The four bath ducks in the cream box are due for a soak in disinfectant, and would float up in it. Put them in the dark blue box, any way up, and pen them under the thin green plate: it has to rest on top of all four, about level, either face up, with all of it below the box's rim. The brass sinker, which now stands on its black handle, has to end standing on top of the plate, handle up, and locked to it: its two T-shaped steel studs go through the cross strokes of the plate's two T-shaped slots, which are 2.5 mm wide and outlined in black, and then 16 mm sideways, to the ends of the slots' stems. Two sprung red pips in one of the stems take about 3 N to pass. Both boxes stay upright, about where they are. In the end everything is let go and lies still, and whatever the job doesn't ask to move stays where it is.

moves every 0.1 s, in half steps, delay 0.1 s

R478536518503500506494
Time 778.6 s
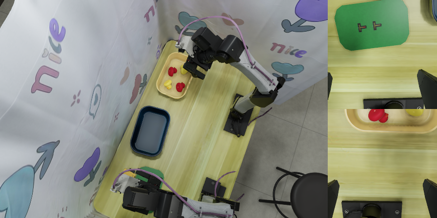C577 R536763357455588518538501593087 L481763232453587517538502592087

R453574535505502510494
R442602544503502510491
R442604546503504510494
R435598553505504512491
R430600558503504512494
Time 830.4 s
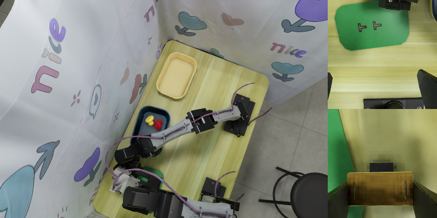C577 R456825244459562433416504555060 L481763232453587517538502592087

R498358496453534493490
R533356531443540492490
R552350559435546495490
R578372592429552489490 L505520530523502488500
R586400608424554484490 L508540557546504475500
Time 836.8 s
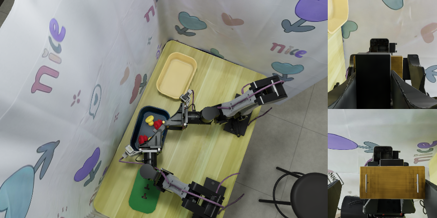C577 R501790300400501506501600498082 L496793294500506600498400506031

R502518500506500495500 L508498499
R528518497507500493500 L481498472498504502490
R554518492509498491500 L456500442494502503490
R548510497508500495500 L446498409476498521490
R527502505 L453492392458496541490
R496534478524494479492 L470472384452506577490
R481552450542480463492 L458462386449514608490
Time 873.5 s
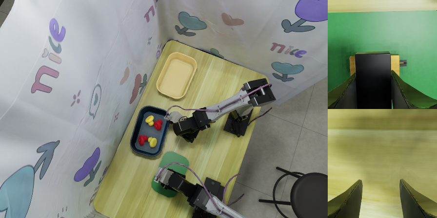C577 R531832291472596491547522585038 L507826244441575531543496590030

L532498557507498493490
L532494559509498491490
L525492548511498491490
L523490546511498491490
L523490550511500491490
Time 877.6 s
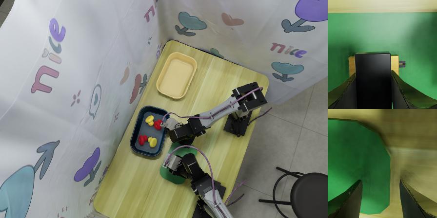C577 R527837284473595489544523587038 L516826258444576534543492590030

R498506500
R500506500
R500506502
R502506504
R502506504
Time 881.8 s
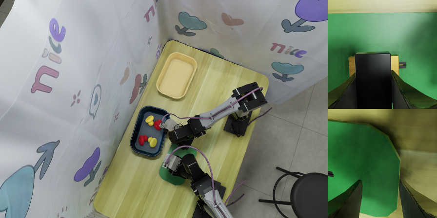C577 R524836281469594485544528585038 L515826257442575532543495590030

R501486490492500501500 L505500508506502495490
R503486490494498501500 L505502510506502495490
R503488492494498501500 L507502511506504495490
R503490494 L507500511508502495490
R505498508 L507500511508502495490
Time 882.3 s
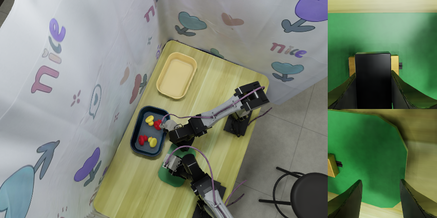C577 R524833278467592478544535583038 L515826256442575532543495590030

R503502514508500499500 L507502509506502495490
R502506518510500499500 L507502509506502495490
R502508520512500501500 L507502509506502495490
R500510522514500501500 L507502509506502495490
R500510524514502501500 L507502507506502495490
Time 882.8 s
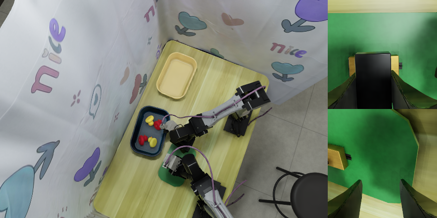C577 R524831276468591474544538581038 L515826257442575532544495590030

R500512524514500501500 L507502507506502495490
R502512522514500499500 L507502507506502495490
R500510520512500501500 L507502507506502495490
R497508514510500501500 L507502509505502493490
R497506510508500501500 L507502507505502493490
R499504506 L507502509506502495490
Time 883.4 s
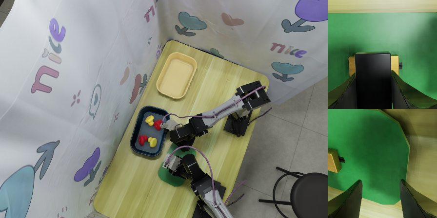C577 R525832279468592479544535583038 L515826257442575533544495590030

L507500509506502495490
L507500509506502495490
L507502507504502496490
L507500507506502495490
L507500507504502496490
L507502507504502496490
L507502507504502496490
R511504509506500495500 L507500507504502496490
R524506522513502493500 L507500507504502496490
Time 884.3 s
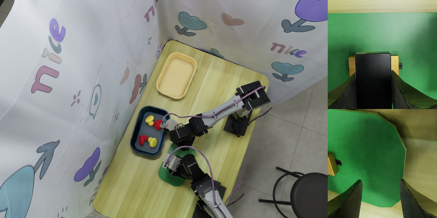C577 R525832280468593481544533584038 L515826257442575533544494590030

R520514522510502497500 L505500508
R510518515 L505500508504502496490
R509528513498502504500 L505500508506502495490
R516536514496502502500 L505498508506502497490
R509528505 L507498507
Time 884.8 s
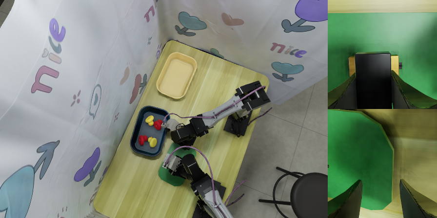C577 R527835281468594484545530584038 L515826257443575534544493590030

R499514494 L504500504
R491508487 L504502504
R486502481 L504502504
R488500479 L504502504
R490496479 L504502502
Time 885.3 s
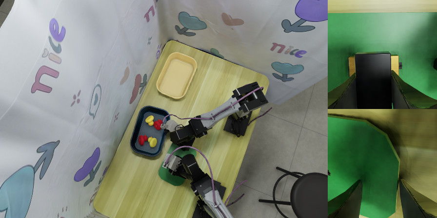C577 R525837279468593483543530585038 L515826257443575534544493589030

R490492479 L504502502
R487490475 L504502502
R483486470494504501500 L504502502
R480482464492504503500 L504502502
R480482466490504503500 L504502502
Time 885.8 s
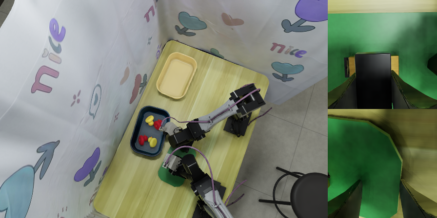C577 R524837278470595487544526586038 L515826257443575534544493589030

R487484473490504503500 L504502502
R487484473488504503500 L504502502
R487484473488504503500 L502502502
R487484473488504503500
R487484475488504503500 L504502502
R487484475488504503500 L504502502
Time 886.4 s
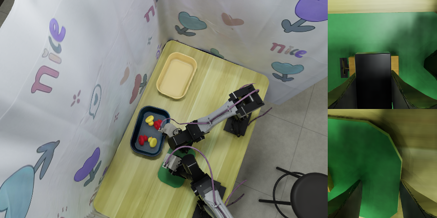C577 R524837278470595489544524586038 L515826257443575534544493589030

R487484475488504503500 L504502502
R498476496488504503500 L504502502
R508466519488504503500 L504502502
R511440531486502503500 L499488506
R516420541488502503500 L495474513
R517404545492500503500 L493440515
R511392543494498505500 L488408515
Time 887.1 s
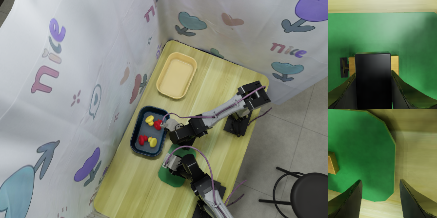C577 R527827283471595486547527584038 L517826258448578534545492589030

R510392557499496508500 L478382516505496510490
R516400577503496510500 L464358524512494517490
R525424610513494511506 L458350520512492521490
R528442632520492514506 L459354514510494521490
R527454646526490515508 L448376523506490523490
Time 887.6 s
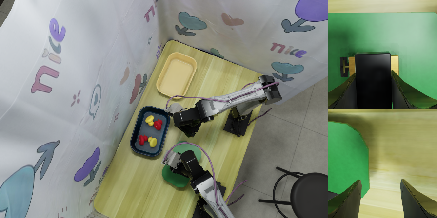C577 R531808299468594490548525584044 L519810259454582534546490588030

R528460650530488513500 L437394537506488523490
R528462652533486513507 L419422557502484524490
R528462654535486510500 L407436570500480524490
R530462656535486510507 L392444584499476526490
R530462656537484510500 L385440590501476528490
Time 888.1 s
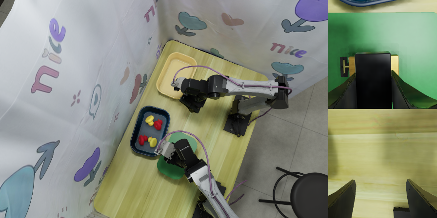C577 R535800330461592505547515587053 L511804272453583530543491590030

R536462651537482508506 L379438593501474530490
R537460645535482506500 L377436593501474530490
R528472594525482505500 L377438591501474530490
R514486543514482503500 L375438591501474532490
R505498508504484502500 L396452565501478530490
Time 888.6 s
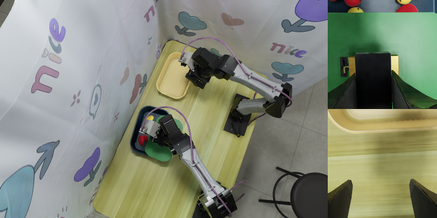C577 R540793354457588521543500590059 L495805293450583524535495594030

R502500504502490502500 L415470537501480530490
R502500504 L433476513501484528490
R504500504 L439476508503486528490
L446468500501488526490
L453466491498488524490
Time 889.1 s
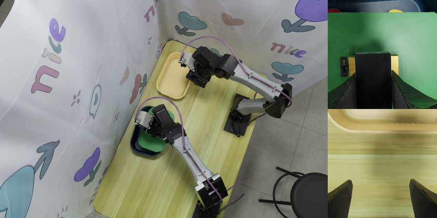C577 R540793355456588520539499592059 L490808300447581523532494595030

L456468484494488523490
L456468484494488523490
R502502498 L456466486496488523490
R502504498 L458464486496488523490
R502504500 L461466488496490523490
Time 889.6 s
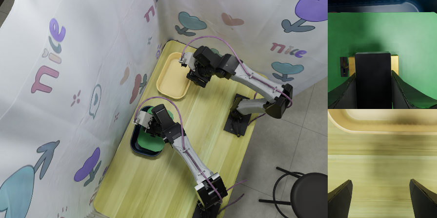C577 R540793355455587520539499592059 L488808300445580522530495595030

R502504500 L467466491498492518490
R502504500 L473470495500494516490
R502504498 L482472498499496512490
R502504500 L488478499501498508490
R502504500 L496484500
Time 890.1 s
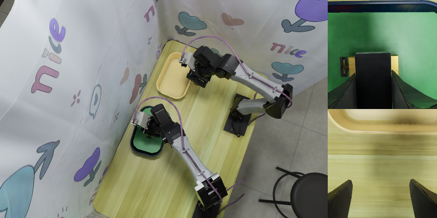C577 R540793355455587519539499592059 L484805299438577519527498596030

L500494500
L502496500
L502496500
L502496500
L502496500
L502496502
L502496500
L502496500
L502496502
L502496500
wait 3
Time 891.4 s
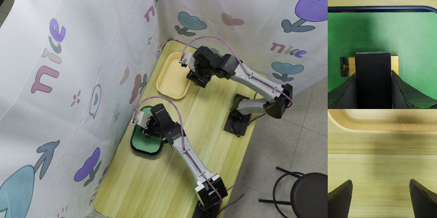C577 R540793355455587519539500592059 L484804299437575519527498596030

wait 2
L502504498
L504504496502502500490
L503516494
L503530492
L507550487
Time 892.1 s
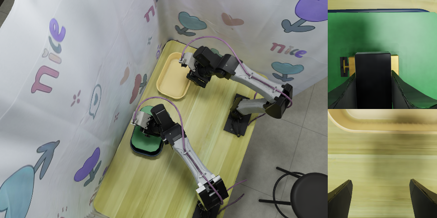C577 R540793355455587519539500592059 L483802300436574522527495596030

L509562485492502497490
L509562487492502497490
L507560489494500497490
L507562489492500497490
L509564489491500495490
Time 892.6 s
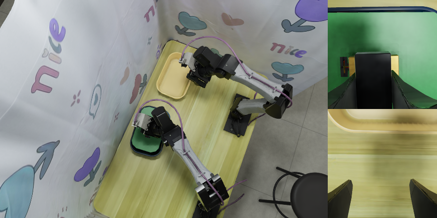C577 R540793355455587519539500592059 L483808299436573523528494596030

L509562489491500495490
L507558489491500495490
L507556491489500495490
L505556491489500495490
L507554491489500495490
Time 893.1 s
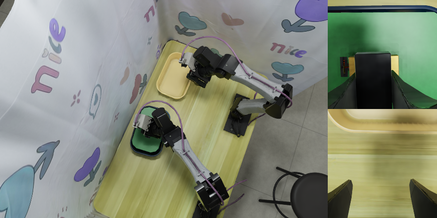C577 R540793355455587519539500592059 L483810300435572524528493596030

L507556489489500493490
L509556487487500493490
L509554489487500493490
L507554489487500493490
L507554489487500493490
L507546489489500495490
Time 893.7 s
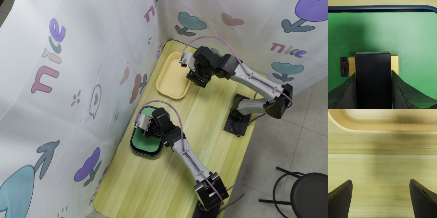C577 R540793355455587519539500592059 L484814299436574522528495596030

L505526491494500497490
L502508498
L502506498
L502506498
L502506498
L502506498
L502504498
L502504498
L502504498
L502504498
L502504498
L502504498
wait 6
L500502498500500500535
L500502498500500500535
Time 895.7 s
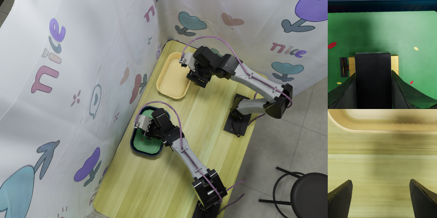C577 R540793355455587519539500592059 L484817298437575520527497596034

L502502500500500500529
L499494506
L499494506
L496494504
L496494504
L493462513
L486428522
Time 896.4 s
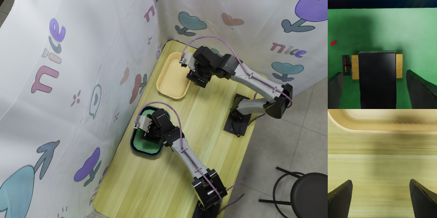C577 R540793355455587519539500592059 L485818297437576519527499596064

L502398518
L521386512508500503500
L553388488506500503500
L575370482513500507500
L549388491519498508500
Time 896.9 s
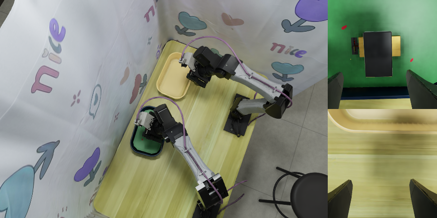C577 R540793355455587519539500592059 L490805296440579515529504596064

L518420500519494510500
L500458502513494505500
L500474500506496503500
L500474500506496503500
L498476500506498503500
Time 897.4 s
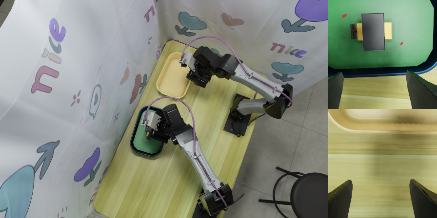C577 R540793355455587519539500592059 L495796295438576518528500596064

L498476500506498501500
L500478500506500501500
L500482502
L502490502
hold
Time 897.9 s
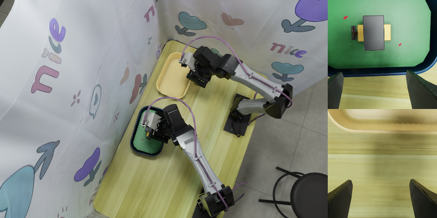C577 R540793355455587519539500592059 L494793295437575520527498596064

hold
hold
hold
hold
hold
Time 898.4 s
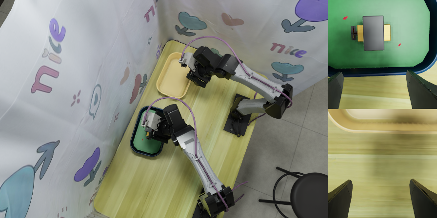C577 R540793355455587519539500592059 L494793295437575520527498596064

hold
hold
hold
hold
hold
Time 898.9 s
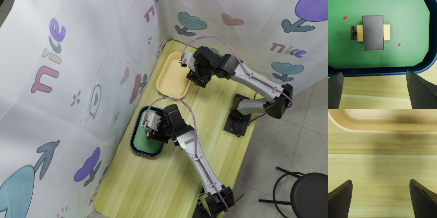C577 R540793355455587519539500592059 L495793295437575520528497596064

hold
hold
hold
hold
hold
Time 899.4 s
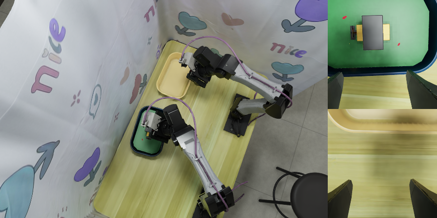C577 R540793355455587519539500592059 L495793295437575520528497596064

done
